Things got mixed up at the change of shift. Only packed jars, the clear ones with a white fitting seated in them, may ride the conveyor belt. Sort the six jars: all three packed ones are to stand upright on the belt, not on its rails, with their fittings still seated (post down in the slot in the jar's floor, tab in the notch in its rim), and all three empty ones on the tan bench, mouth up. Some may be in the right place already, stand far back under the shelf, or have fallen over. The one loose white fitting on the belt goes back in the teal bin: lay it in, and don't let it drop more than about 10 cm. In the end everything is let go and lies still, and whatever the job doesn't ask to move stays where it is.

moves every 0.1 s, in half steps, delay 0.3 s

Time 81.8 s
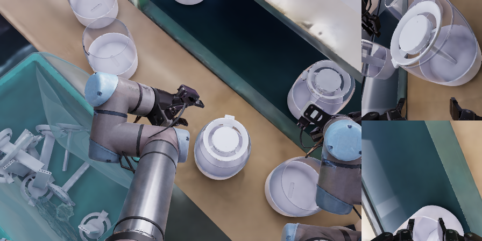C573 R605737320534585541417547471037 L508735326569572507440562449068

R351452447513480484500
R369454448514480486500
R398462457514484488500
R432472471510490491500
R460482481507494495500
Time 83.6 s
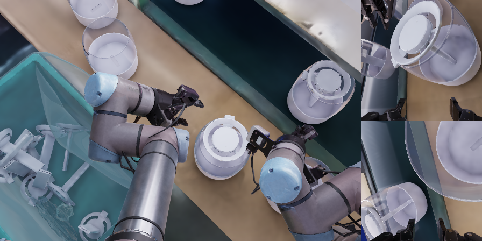C573 R571728308535577554428559463037 L508735326569572507440562449068

R384540352506462499500
R401536358506464499500
R429528385506472499500
R456520420504480499500
R477512452502488498500
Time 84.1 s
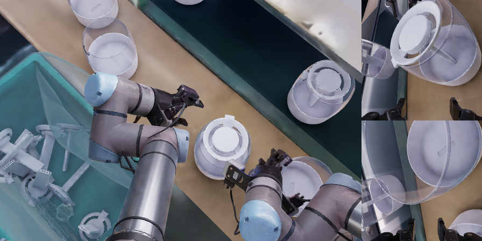C573 R555732292527575560435560454037 L508735326569572507440562449068

R490508474500494498500
R496506487
R499504494
R501502496
hold
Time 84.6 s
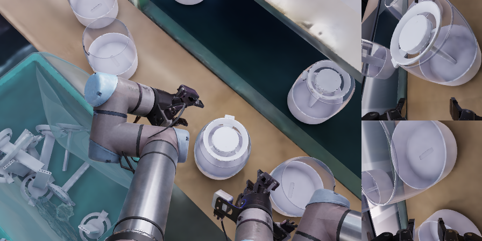C573 R548735280521574564440561449037 L508735326569572507440562449068

hold
hold
hold
hold
R495510505 L503512496500500500460
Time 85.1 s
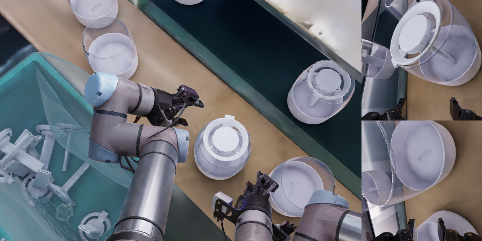C573 R548735280521574564440561448037 L508735326569572507440562449068

R491522507 L505522493500500500460
R488532510 L508532489500500500460
R486542510 L508542485
R486544510 L509544483500500500460
R489538508 L507538485500500500460
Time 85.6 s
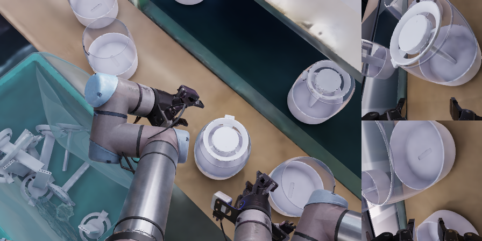C573 R547736280521574564440561449037 L508737325569572507441562449061

R489536508 L508536485500500500475
R490534509 L508534487500500500478
R490532511 L510532487500500500481
R490530511 L510532487500500500491
R492528511 L510530487
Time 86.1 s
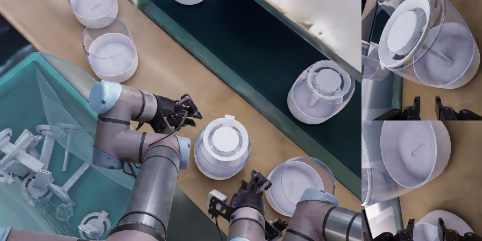C573 R545741282521574564440561449037 L510742323569572507441562449020

R492526509 L508528489
R494526509 L508526489
R495524507 L508522491
R495522507 L508520491
R497518506 L505516493
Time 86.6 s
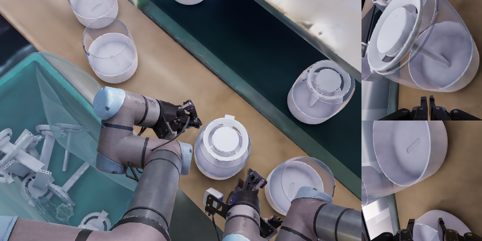C573 R543746283521574564440561449037 L511746321569572507441562449006

R495514505 L505514493
R495510505 L503512494
R495508505 L503510494
R495506507 L503508494
R493506507 L503508494
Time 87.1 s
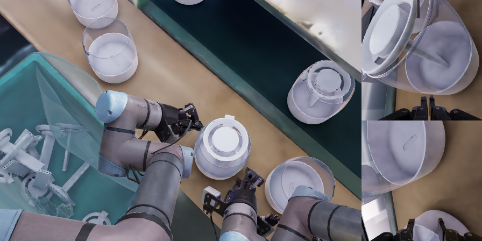C573 R543748285521574564440561449037 L512748320569572507441563449006

R495506507 L503506494
R495504507 L503506494
R495504505 L503506496
R495502505 L503506496
R495502505 L503504496
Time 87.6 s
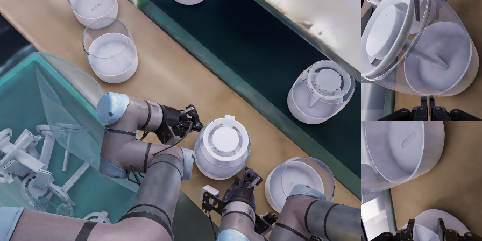C573 R542749285521574564440561449037 L513749320569572507441563449006

R495502505 L503504496
R495502507 L503504496
R495502507 L503502496
R495502507 L503502496
R495502507 L503502496
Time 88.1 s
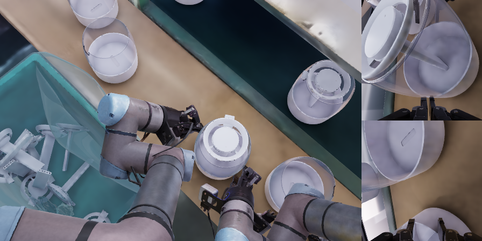C573 R541749286521574564440561449037 L513749319569572507441562449006

R493502507 L505502495
R493500507 L505502495
R493498505 L505502493
R493498505 L505502493
R493498505 L505502493
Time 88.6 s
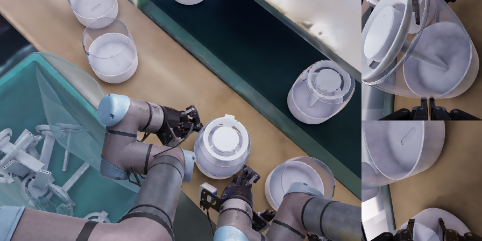C573 R541750287521574564441562448037 L513749319569572508441563449006

R493498505 L505502493
R493498505 L505502493
R493498505 L505502493
R493498505 L505502493
R493498505 L505502493
R493498505 L505502495
R493498505 L505502495
R493498505 L505502495
R493498505 L505502493
R493498505 L505502493
R493498505 L503502494
R495498505 L503502494
R495496505 L503500494
R495494503 L503498496
R495484503 L503490496
R495476505 L503480496
R495468505 L503470496
R493462507 L505462497
R493458507 L505460497
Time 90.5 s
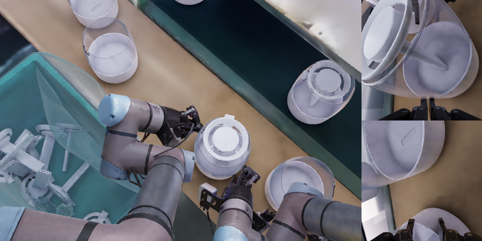C573 R541749287521574564441562448037 L513749319569572508440562449006

R493456507 L505460495
R493464505 L505470495
R493474505 L505478495
R493482505 L505488495
R493488505 L505494495
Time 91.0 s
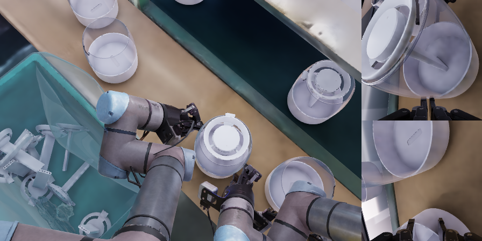C573 R541745287522574563441562448037 L513744319569572508440562449006

R493492505 L505496495
R493492505 L505498495
R493494505 L505498495
R493494505 L505498495
R493494505 L505498495
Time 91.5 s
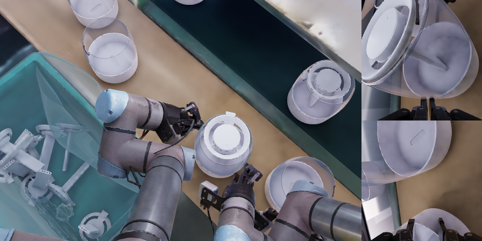C573 R541743287522574563441562448037 L513742319569572508440562449006

R493494505 L505498495
R493494505 L505498495
R493494505 L505498495
R493494505 L505498495
R493494505 L505498495
R494494511 L506498501
R495494515 L507498505
R497494528 L510498516
R498494538 L512500524
R501496545 L515502533
R502496549 L516502539
R502496551502502502500 L518502541498504498500
R502496553 L518502541
R502498551 L518502539
R502496551 L518500539
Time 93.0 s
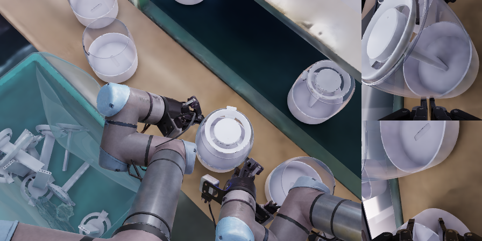C573 R542742291521574563441562448037 L514742324569572508441562449006

R502496551 L518500539
R504494551502502502500 L520500542
R504496553 L520500542
R504496551 L520500540498504500500
R504496551 L520502540
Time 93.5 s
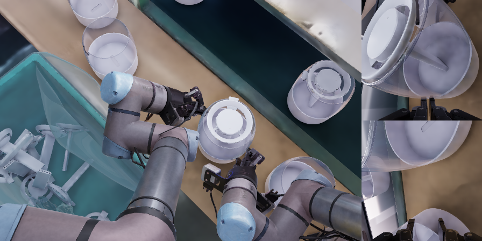C573 R543743298522574563440562449037 L515742331569572508440563450006

R504494551 L520502540
R504494551502502502500 L520502542
R504494553 L519502544
R502494551 L518502539
R502496551 L520502540
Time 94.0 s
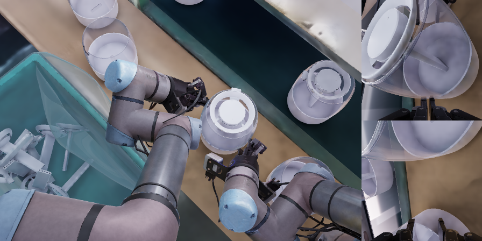C573 R545743305523574563440562449037 L517742337569572507440562450006

R504496551 L520502540498504498500
R504496551 L522502540
R506496552502502502500 L522502542
R504494549 L522502540
R506494550 L522502540
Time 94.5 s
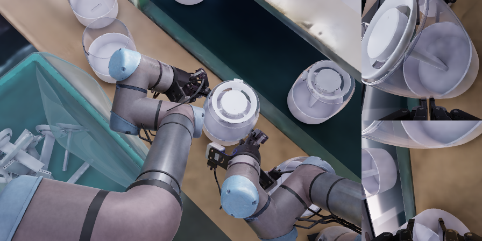C573 R546743311523574563439562450037 L519742344569572507439562451006

R506494550 L522502540
R508494552 L524502540498504500500
R508496552 L524502540
R506496550502502502500 L522502538
R506496548 L522502538
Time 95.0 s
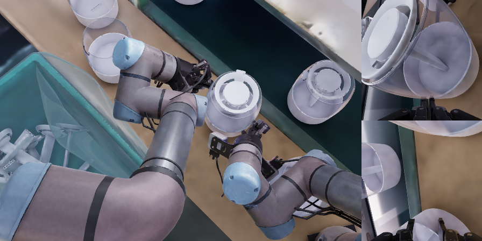C573 R548743318524574563439561450037 L521742351569572506439563451006

R506496550 L524502538
R508496550 L524502540
R508496552 L524502540498504498500
R508496550 L524502538
R508496548502502502500 L524502538
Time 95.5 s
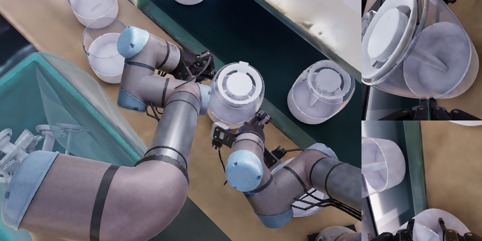C573 R550743324524574562438561451037 L524742358569572505438562452006

R508494548 L526502539
R510494548 L526502539
R510494550 L528502539
R510496548 L526502537
R510496548 L526502537498504500500
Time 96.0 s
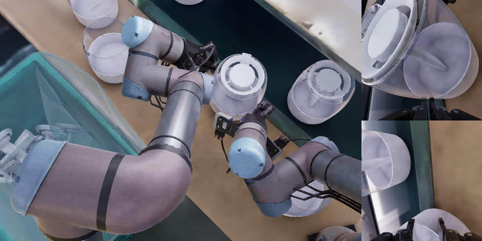C573 R553743331525574562438561451037 L526742365569572505438563453006

R510496548502502502500 L526502537
R510496548 L528502539
R510496550 L528502539
R510496548 L526504537
R510496548 L528504537
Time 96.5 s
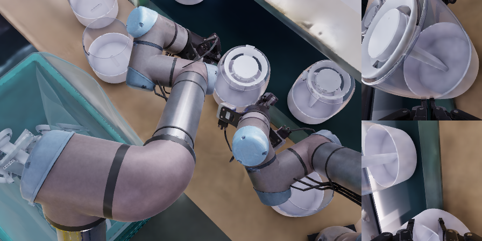C573 R555743337525574562437561452037 L529742371569572504438563453006

R512496549502502500500 L528504537498504500500
R512496549 L530504537
R512494549 L530504539
R511494546 L529504535
R513494547 L528504537
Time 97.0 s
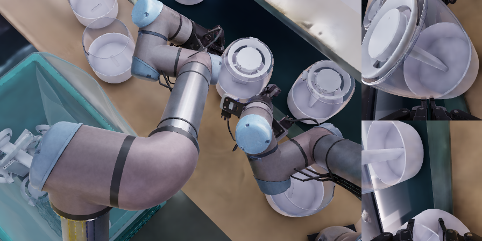C573 R558743344526574561437561452037 L532742378569572504437563453006

R513496547 L528504537
R512496549 L530504537498504500500
R514496549502502502500 L530502537
R513496547 L531502535
R515496545 L531502535
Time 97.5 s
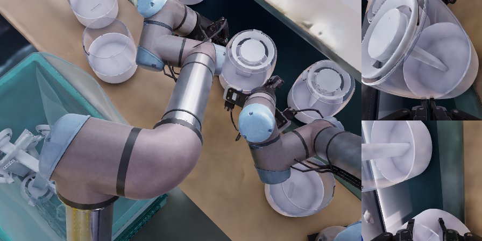C573 R560742350527574561437562453037 L535742384569572503437562454006

R515496545 L533504536
R515496547 L533504536498504498500
R517496547 L532504538
R515496545 L531504535
R515496545504502503500 L533502534
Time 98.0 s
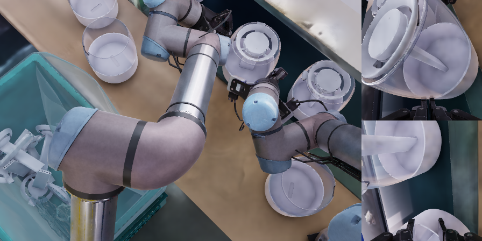C573 R563743356527575561436561453037 L538742390569572503436562455006

R515496545 L533502534
R517496545 L535502536
R519496546 L537504536496504499500
R517496543 L535504534
R517496543 L535504532
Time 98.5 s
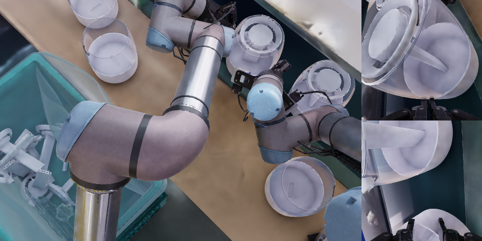C573 R566743362527574561436561454037 L541742396569572502436563455006

R517496543 L533504532
R514496539 L532504527
R513496534502500500500 L529504523
R506504525 L524512514
R503512519 L519520507
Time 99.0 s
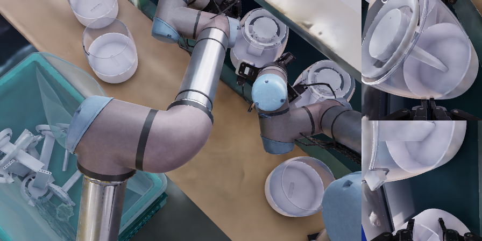C573 R570743367528574561435561455037 L545742402569572501436562455006

R500522512 L514530502
R499530508 L512538500
R497530504 L511538498
R498530502 L509538497
R498526500 L509534497
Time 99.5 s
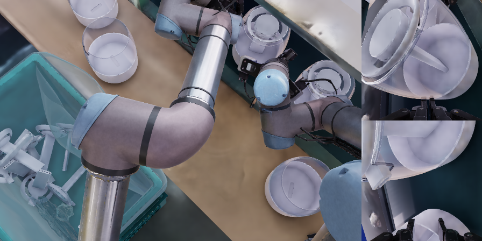C573 R572744370528574561435562455037 L547743405569572501436562455006

R498522498 L507528497
R501514496 L504522501
R503510494 L502514502
R506504491 L499508506
R508500487 L496502512
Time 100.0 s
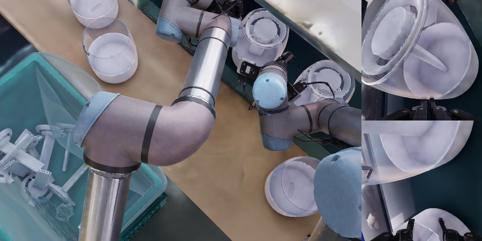C573 R572748371528574561435562455037 L547748405569572501436562455006

R505490483 L488490510500502500530
R503478480 L480482509500502500530
R500468478 L473474506500500500529
R498464475 L469468505500500500530
R496460473 L467460503500500500522
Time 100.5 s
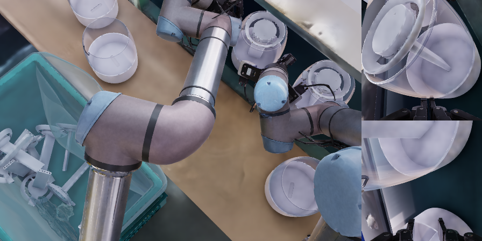C573 R572748369528574562435562455037 L547748406569572500435562455006

R496460473 L467454505502500498508
R496458473 L467456503
R496458473 L467456503
R496468477 L473464502
R497478483 L479472503
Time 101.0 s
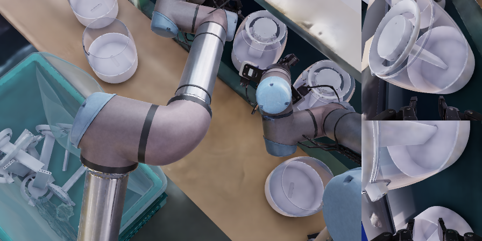C573 R572743366528574562435562455037 L543744406569572499435562455036

R498488489 L488482502
R499494494 L491488503
R501498496 L493492503
L495494503
L498494502
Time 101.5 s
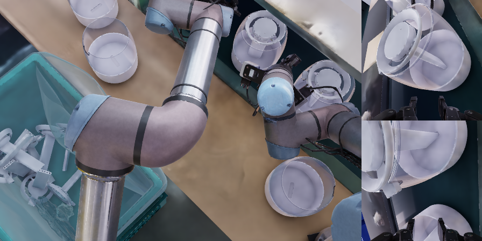C573 R571738363528574562435562455037 L540740407570572499436562456036

L498496502
hold
hold
hold
hold
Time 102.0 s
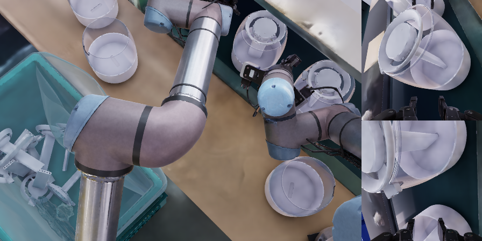C573 R572738363528574562435562455037 L539739407570572500436563456036

hold
hold
hold
hold
hold
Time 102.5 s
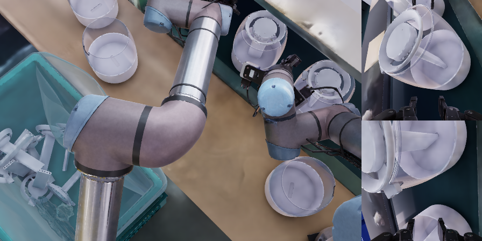C573 R572738363528574562435562455037 L539739407570572500436563456036

hold
hold
hold
hold
hold
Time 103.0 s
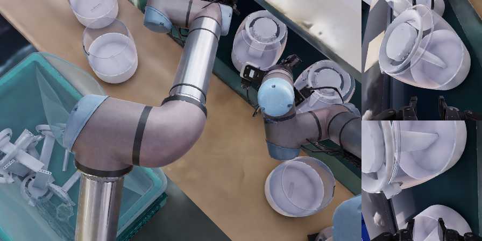C573 R572738363528574562435562455037 L539739407570572500436563456036

hold
hold
hold
hold
hold
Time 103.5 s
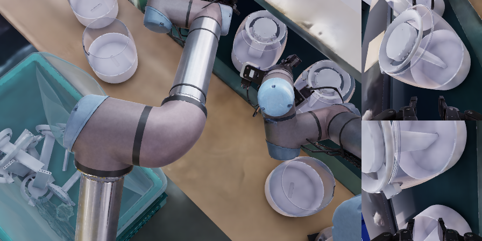C573 R572738363528574562435562455037 L539739407570572500436563456036

done
